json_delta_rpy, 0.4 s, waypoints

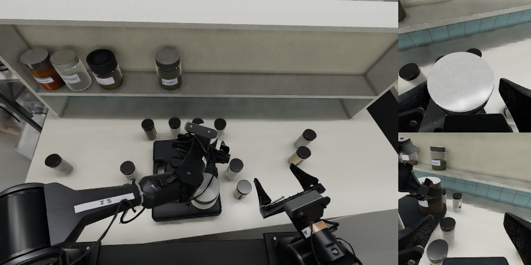R 174 -248 192, 94 28 -19, 31 -94 12, 100. L 309 -72 152, 77 -27 -59, -33 -94 0, 99. Camera 14 -21 694, 51 -5 -86, -5 -100 3

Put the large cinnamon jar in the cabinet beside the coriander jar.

{"right": {"position": {"x": 0.0, "y": 0.0, "z": 0.1}}, "left": {"position": {"x": 7.3, "y": 0.0, "z": -13.9}, "rotation": {"roll": 0.3, "pitch": -0.1, "yaw": 0.4}, "grip": 0.96}}
